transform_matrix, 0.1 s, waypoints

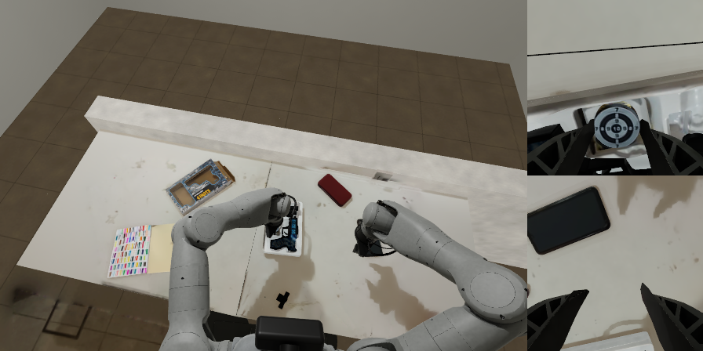R 379 -281 150, 0 0 -100, -96 27 0, 60. L 455 30 28, 0 -4 -100, 98 -21 1, 47. Camera 77 49 1173, 48 3 -88, 8 -100 1
right matrix: -0.266 -0.964 -0.001 0.379 -0.964 0.266 0.004 -0.281 -0.004 0.002 -1.000 0.150; gripper: 0.060
left matrix: 0.208 0.978 0.005 0.455 0.978 -0.208 -0.037 0.030 -0.035 0.012 -0.999 0.028; gripper: 0.047

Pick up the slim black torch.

right matrix: -0.264 -0.965 -0.004 0.378 -0.965 0.264 0.000 -0.280 0.001 0.004 -1.000 0.150
left matrix: 0.208 0.978 -0.001 0.455 0.978 -0.208 -0.032 0.030 -0.032 0.006 -0.999 0.062
